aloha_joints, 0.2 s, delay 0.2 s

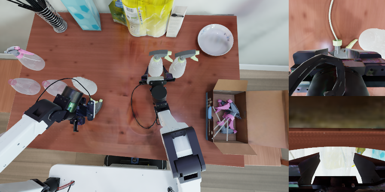R joints 16 138 71 57 11 0, 579 -149 49, 97 12 -19, -12 99 0, 70. L joints -26 109 83 -59 -7 65, 347 174 77, 12 8 -99, 99 3 12, 42. Camera 310 -146 713, 18 7 -98, 6 -100 -6
[-0.447, 1.898, 1.444, -1.022, -0.122, 1.132, 0.47, 0.276, 2.414, 1.237, 0.986, 0.188, 0.008, 0.80]

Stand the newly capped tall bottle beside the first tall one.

[-0.447, 1.898, 1.444, -1.022, -0.122, 1.132, 0.48, 0.271, 2.420, 1.233, 0.981, 0.177, 0.007, 1.00]
